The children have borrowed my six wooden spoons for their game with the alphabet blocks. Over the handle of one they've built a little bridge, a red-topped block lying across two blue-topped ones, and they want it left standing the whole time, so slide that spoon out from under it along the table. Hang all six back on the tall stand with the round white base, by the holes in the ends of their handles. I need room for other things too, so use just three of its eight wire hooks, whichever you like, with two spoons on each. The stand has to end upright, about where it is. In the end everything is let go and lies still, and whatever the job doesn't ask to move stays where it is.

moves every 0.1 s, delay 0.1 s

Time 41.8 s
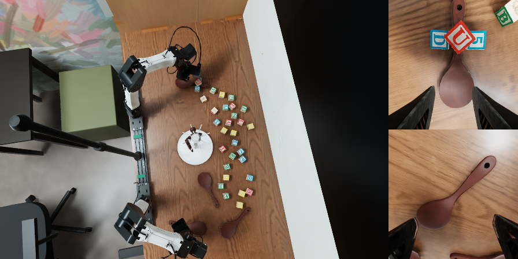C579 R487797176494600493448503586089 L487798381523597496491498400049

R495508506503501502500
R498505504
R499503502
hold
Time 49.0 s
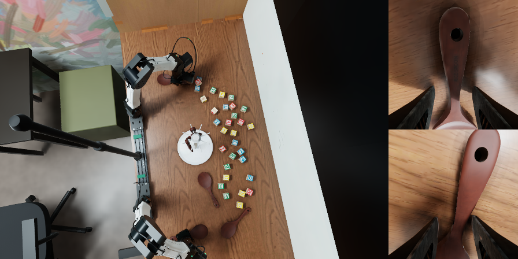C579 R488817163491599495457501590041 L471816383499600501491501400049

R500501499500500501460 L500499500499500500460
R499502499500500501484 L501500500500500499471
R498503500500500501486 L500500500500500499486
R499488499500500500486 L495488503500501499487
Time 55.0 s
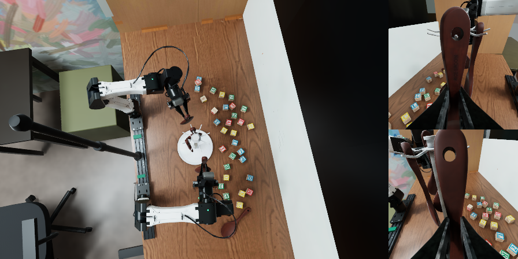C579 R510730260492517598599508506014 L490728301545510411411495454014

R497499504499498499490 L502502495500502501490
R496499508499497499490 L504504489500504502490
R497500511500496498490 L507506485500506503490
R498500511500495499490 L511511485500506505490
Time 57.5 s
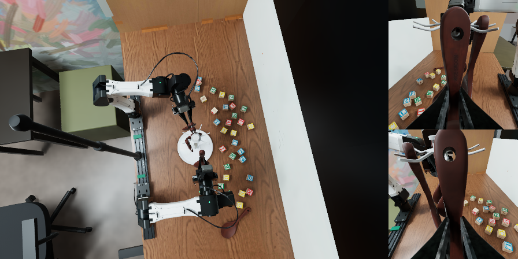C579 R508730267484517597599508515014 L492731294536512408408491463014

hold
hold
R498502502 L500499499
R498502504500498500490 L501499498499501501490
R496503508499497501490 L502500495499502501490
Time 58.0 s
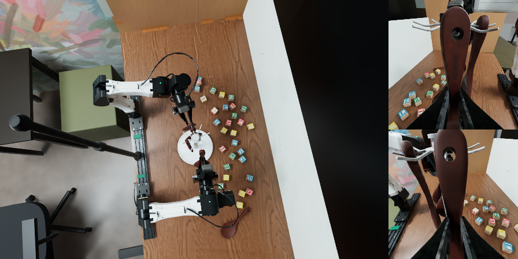C579 R508730267484517597599507515014 L493731294536512407408491463014

R496504511500496501490 L503501492499503502490
R496504511500496501490 L502502492499503502490
R497503510500497501490 L502502493500503502490
R499502506 L501501496
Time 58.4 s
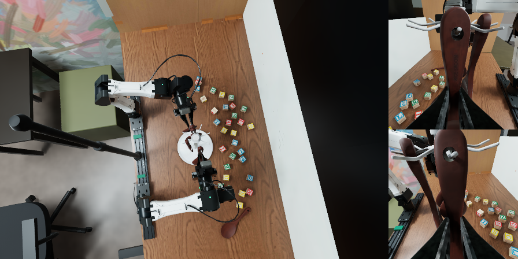C579 R505731271479517596598508520014 L494732291532512406406490466014

R499501502
hold
hold
hold
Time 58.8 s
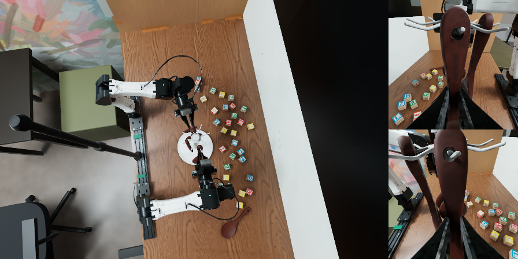C579 R505731272478517596598508521014 L494732291532512406406489467014

R500501500500500501523 L499500500500500500523
R500501500500500501523 L499499500500500500523
R500501500500500501517 L499500500500500500518
hold
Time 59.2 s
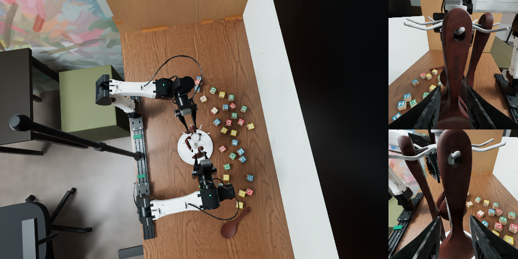C579 R505731272478517596598508521035 L494732291532513406406489467035

hold
hold
R500500492500503501500 L496502507499498500500
R500500484499506502500 L493503513499495500500
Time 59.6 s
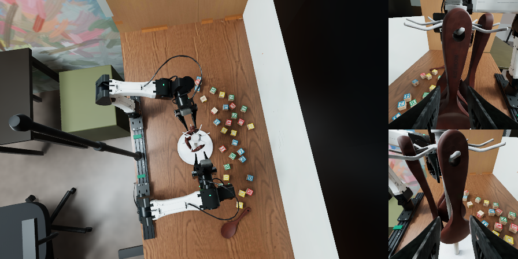C579 R505732271478517596597509520035 L494732291532512406406490467036

R505503470497511503500 L487503526500490499500
R510501456495516501500 L483502538500485499500
R522507452489517499500 L476497535500485496540
R530515456485515499500 L471497526501488494540
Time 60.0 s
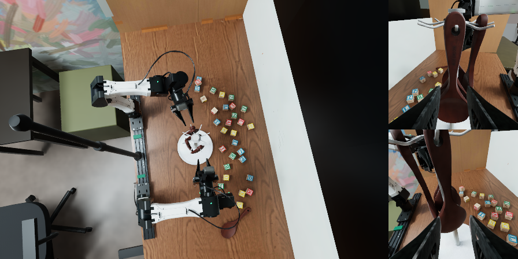C579 R510734261491520598599514507035 L490731300544511411411494456056

R541533458476513502500 L470500512501493495536
R552548457470513505500 L471503504501496496517
R557561451466515508500 L481508501500498499508
R557565445465517510500 L491509503
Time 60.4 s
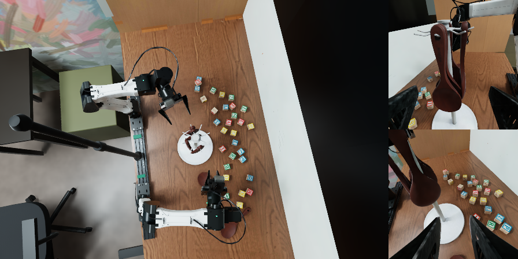C579 R526746249501542591598515492035 L481728301549509413413502451091

R553562438465519510500 L497509504499498502500
R552559434465520509500 L499509504499498502500
R548557429465522509500 L499508504
R547556425465523508500 L498507504
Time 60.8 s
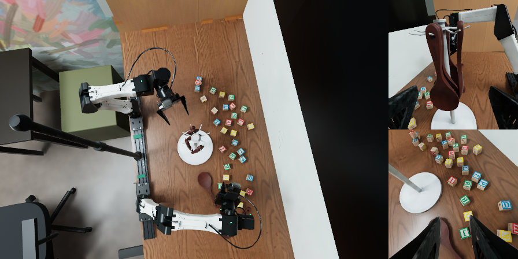C579 R543766231510569571594517470035 L480730301549509413413501451091

R543553419466525507500 L499505503
R540551415466526507500 L499502502
R535548411467528506500
R532546409467528505500
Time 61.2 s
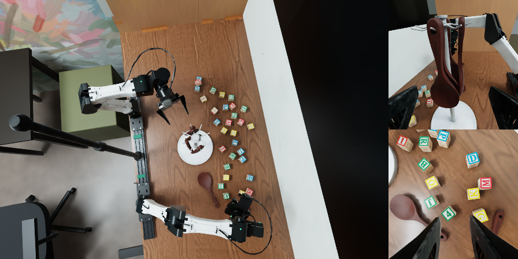C579 R558785205519590539582508443035 L480731302550510414414500450091

R524545418471526506500
R518545427474523506500
R510540447482516506500
R505534463488511506500
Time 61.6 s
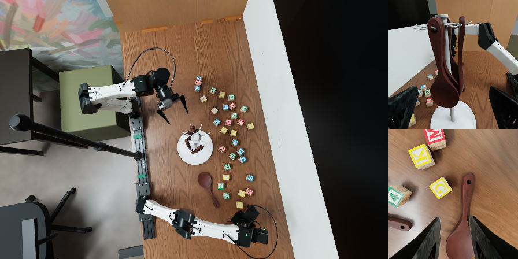C579 R563800188518597516570499428035 L480731302550510414414500449091

R503518475492507503500
R502506482494505501500
R501498485495503499500
R501496486496503499500
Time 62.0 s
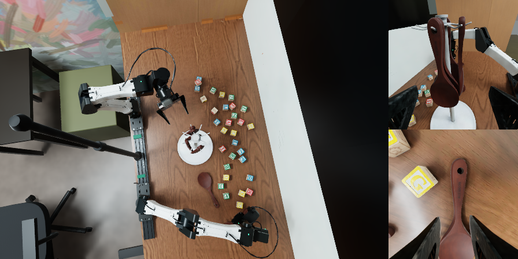C579 R563803186516598513568498427035 L480731302550509414414500450091

R500498487496503499500
R500497487496503499500
R499498488497502500500
R498498492
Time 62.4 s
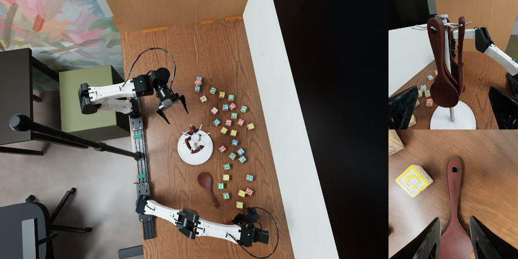C579 R563803183516598510566496425035 L480731302550509414414500450091

R499498495
R501498499
hold
hold
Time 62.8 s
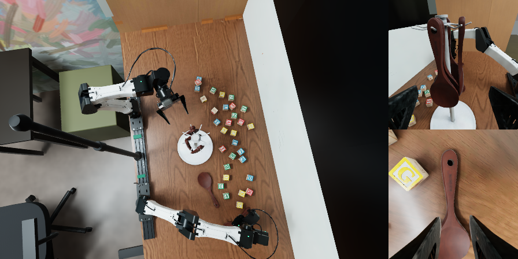C579 R563803182516598508566496425035 L480731302550509414414500450091

R501507505500500501500
R500515509499500503500
R497529509499501506500
R493543509499502509500
R491548509499502510500
R490546510499501509500
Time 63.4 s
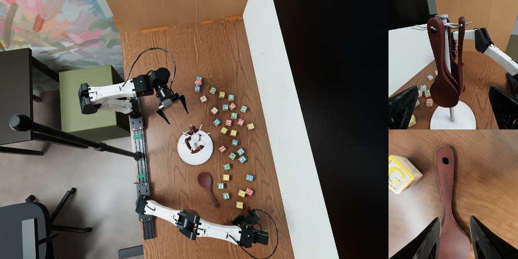C579 R562811181512599506564497423035 L480731302550509414414500450091

R496530505499501504500
R500516500500501501500
R500510500
R498510503
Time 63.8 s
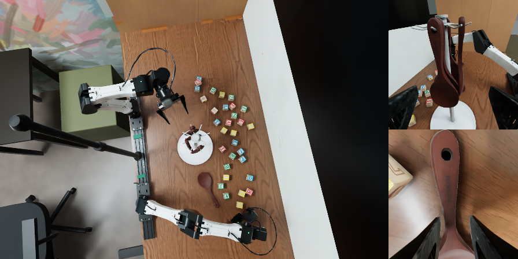C579 R562814181512599505563496422035 L480731302550509414414500450091

R499510505
R498510505
R498510505
R498510505
R497510505
R498508504
R498505503
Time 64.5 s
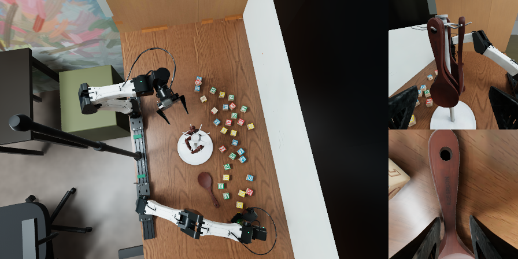C579 R562816181512599505563497422035 L480731302550509414414500450091

R499502502
R499501501
R499501501
R499501501500500501464
R499501501500500501464
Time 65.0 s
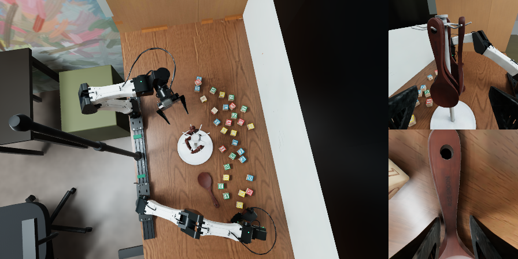C579 R562816181511599506563497422014 L480731302550509414414500450091

R499500500500500500487
R499500500500500500487
R500484500499500497487
R501468500498500494490
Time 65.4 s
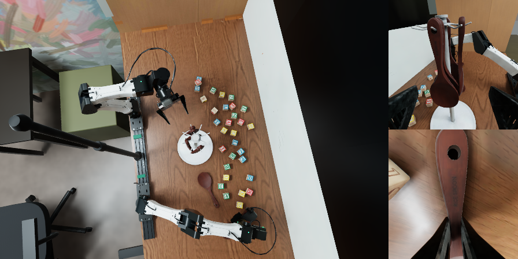C579 R562816181511599506563497422014 L480731302550509414414500450091

R497448504497501491490
R495428507496501488490
R486417518493503486490
R479414527491505484490
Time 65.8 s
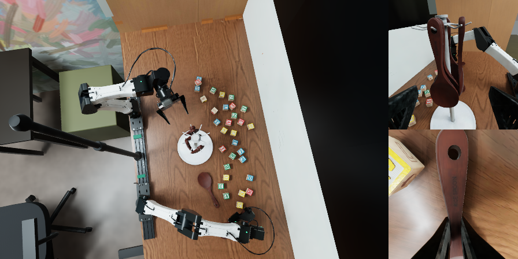C579 R558808183514599503561494421014 L480731302550509414414500450091

R461421537490507484490
R450430540490509483490
R442437538491511481490
R441438535492512477490
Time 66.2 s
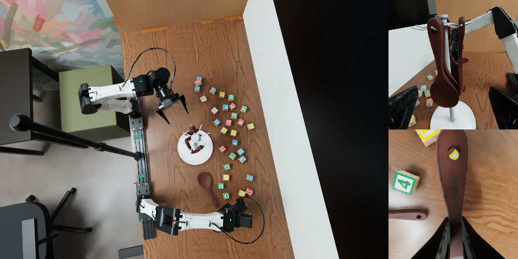C579 R540788199530595493555477420014 L480731302550509414414500450091

R443438535495512471490
R445438537497510466490
R449437539501508461490
R451438540505507459490
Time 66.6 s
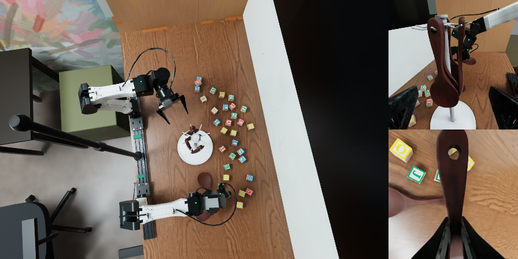C579 R523772216561579491541459419014 L480731302550509414414500450091

R453439538511505458490
R453440535516504457490
R453443532523502460490
R452446530528501463490
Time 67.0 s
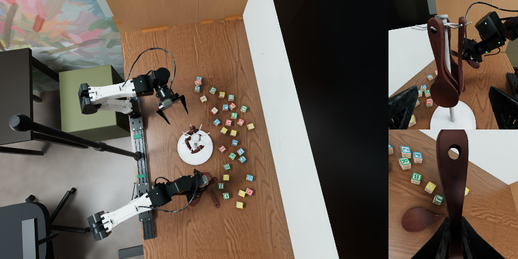C579 R511756232587549505529458414014 L480731302550509414414500450091

R452449529533498468490
R452452528536496473490
R452456529536493481490
R453459532535490487490
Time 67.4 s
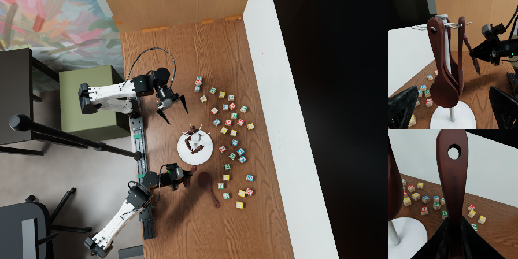C579 R495740250594512531533483407014 L480731302550509414414500450091

R455463536530488494490
R457467538525487498490
R471475532517492500490
R485480528511497501490
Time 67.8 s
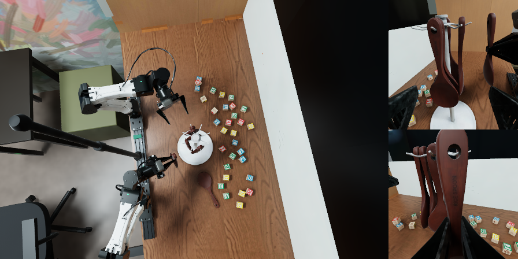C579 R479731268586497551551506414014 L480731302550509414414500450091

R501482514506503500490
R510482505504506500490
R510480495505506499490
R507478492507505499490
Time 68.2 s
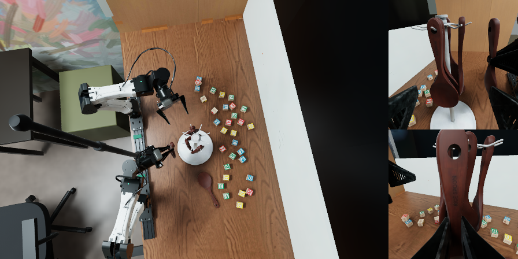C579 R479734276586500551550503414014 L480731302550509414414500450091

R505479490508504499490
R504479490508504499490
R504479490507504499490
R504479490507503499490
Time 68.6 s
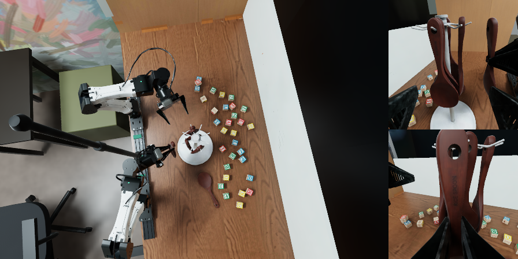C579 R480733275587499549549504413014 L480731302550509414414500450091

R503482491506503499490
R501488493505502499490
R500493495
R500497498
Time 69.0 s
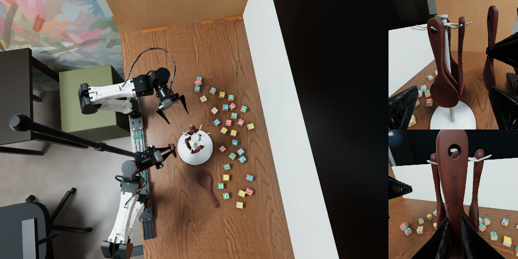C579 R481728274588496547547509412014 L480731302550509414414500450091

hold
hold
hold
R505502502498501500490
R511504504496503501490
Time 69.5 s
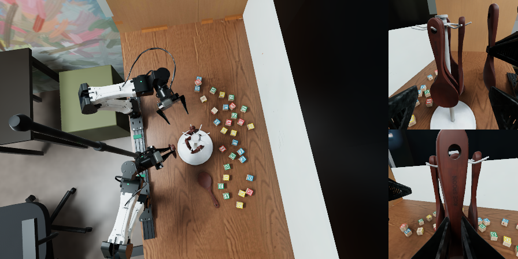C579 R481728273589496546546509412014 L480731302550509414414500450091

R515506507495505501490
R516510510493505501490
R510510508494503501490
R505507505497501501490
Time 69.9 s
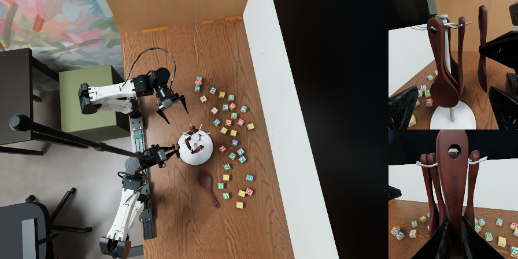C579 R486729274591498540541505409014 L480731302550509414414500450091

R501504503
R501504503
R501504503
R501504503
R501504503
R500504503
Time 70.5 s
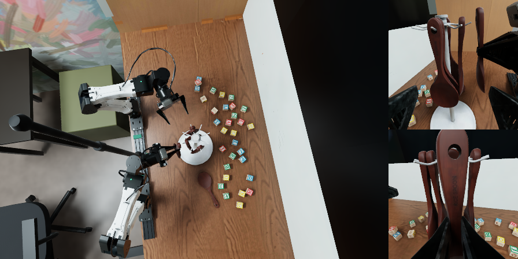C579 R486730274592499540540505409014 L480731302550509414414500450091

R500502502
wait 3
R502501501
R503502502499501500490
R504502503498501500490
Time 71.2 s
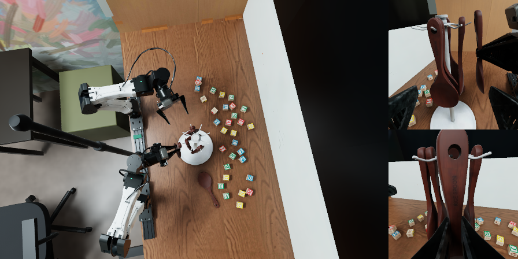C579 R487731275592499539539504408014 L480731302550509414414500450091

R505501503
R503500502
R501499502
hold
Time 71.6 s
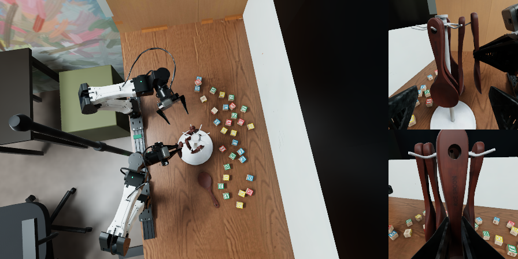C579 R488731275592500539539503408014 L480731302550509414414500450091

hold
hold
R501499502499500500490
R502499502
R505500503498502500490
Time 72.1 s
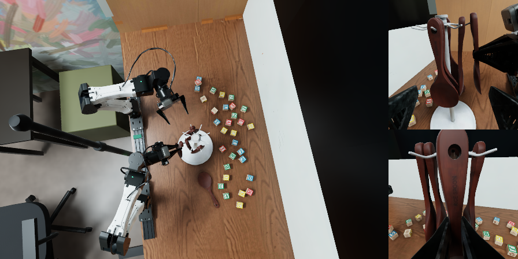C579 R488731276592500538538503408014 L480731302550509414414500450091

R507502503498503500490
R508504503497503500490
R507503501498503500490
R504502500
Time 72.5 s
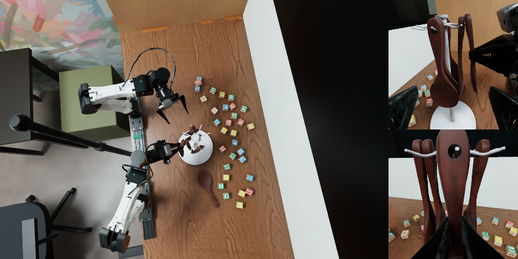C579 R491731277593501536536501407014 L480731302550509414414500450091

R502501499
hold
hold
R500501499499500500523
R500501499499500500523
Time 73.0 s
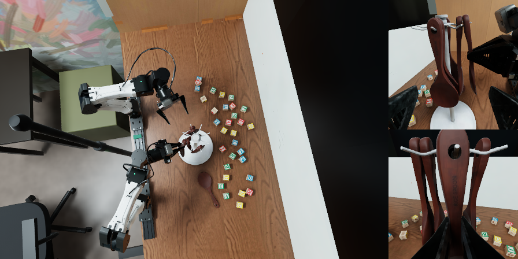C579 R491732277593501536536501407018 L480731302550509414414500450091

R500501499499500500517
hold
hold
hold
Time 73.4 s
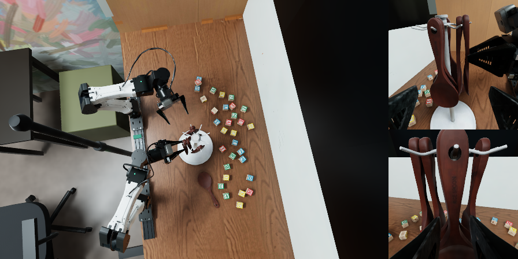C579 R491732277593501536536501407035 L480731302550509414414500450091

R492503497500498500500
R485506495500495500500
R471508490502489500500
R459512489503483501500
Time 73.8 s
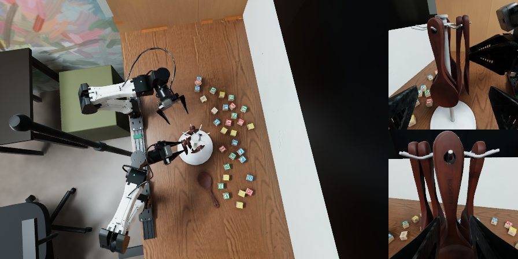C579 R488731274593500538538503408035 L480731302550509414414500450091

R470518479503487506500
R486522470503493510500
R508539461502503520500
R521553457501509528500
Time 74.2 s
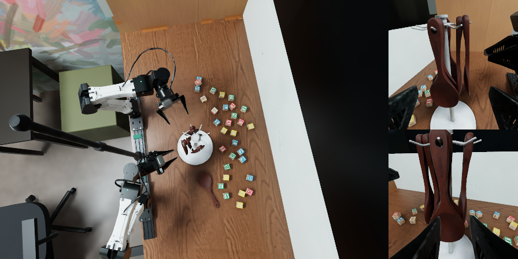C579 R482737263589510545545502411035 L480731302550509414414500450091

R531556458505517535500
R533548465512522537500
R534538472518526536500
R535542476519528536500
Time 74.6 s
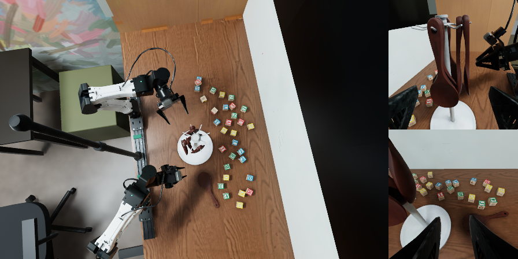C579 R495759243585550514510511401035 L480731302550509414414500450091

R533542477520530535500
R532541478520532533500
R530537479520534530500
R530537479519536530500
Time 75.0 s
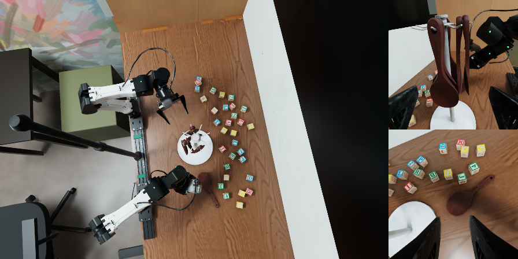C579 R505774232560580493466517408035 L480731302550509414414500450091

R529536479519537529500
R530535480519538527500
R532535480518539525500
R533536480517540524500
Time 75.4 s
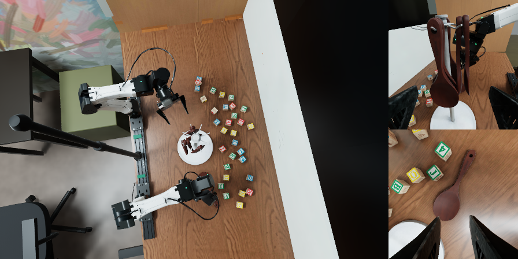C579 R513783224530595487431512429035 L480731302550509414414500450091

R529541483514536520500
R524545486512531516500
R513542494508520510500
R505537499505513506500
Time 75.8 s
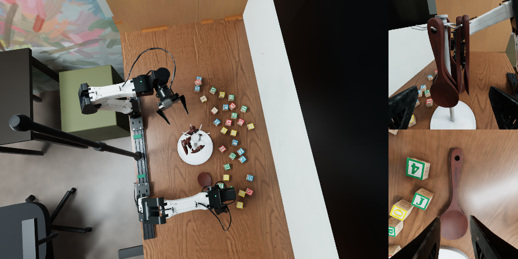C579 R522797218506599491410502457035 L480731302550509414414500450091

R500522503503507503500
R496514502501504503500
R493512501501503504500
R493512500500502504500
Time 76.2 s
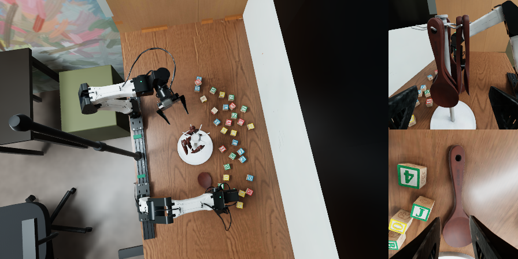C579 R523799219506600494408503460035 L480731302550509414414500450091

R494512500500502504500
R494512500500502504500
R494510500500502503500
R495506500
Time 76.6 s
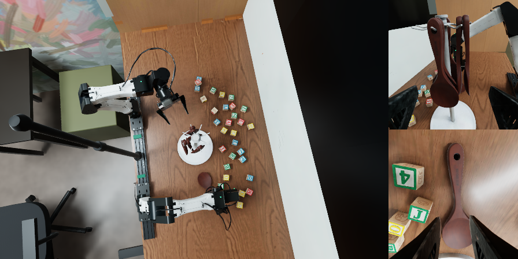C579 R522801219504600494408501462035 L480731302550509414414500450091

R497503500
hold
hold
hold
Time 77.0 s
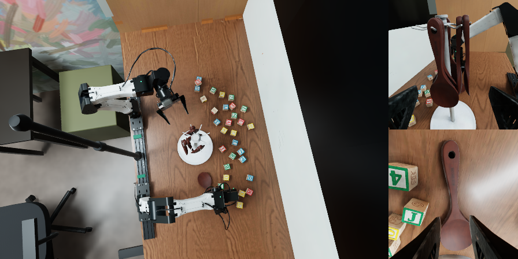C579 R522802219503600494407500463035 L480731302550509414414500450091

hold
R501507499501498501500
R501513499502496501500
R501524498503496502500
R499530497504496503500
